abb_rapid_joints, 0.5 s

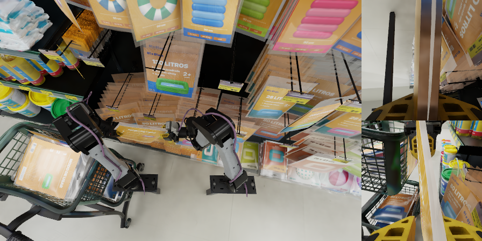R joints 38 129 35 81 -49 -14, 245 117 887, 4 99 -14, 100 -3 8, 21. L joints 39 117 70 -68 30 -40, 252 331 872, 3 -61 -79, 100 -4 7, 13. Camera -78 4 1736, 42 2 -91, 2 -100 -1
T_ROB_R: MoveAbsJ [37.7,129.0,34.8,81.4,-49.0,-14.4], vmax, fine, tool0;
T_ROB_R: g_MoveTo 20.9;
T_ROB_L: MoveAbsJ [39.4,116.8,69.9,-68.0,29.5,-40.1], vmax, fine, tool0;
T_ROB_L: g_MoveTo 12.6;

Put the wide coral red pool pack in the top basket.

T_ROB_R: MoveAbsJ [37.8,129.2,34.6,81.5,-48.6,-14.3], vmax, fine, tool0;
T_ROB_R: g_MoveTo 58.8;
T_ROB_L: MoveAbsJ [39.6,116.8,69.8,-68.2,29.7,-39.9], vmax, fine, tool0;
T_ROB_L: g_MoveTo 0.0;
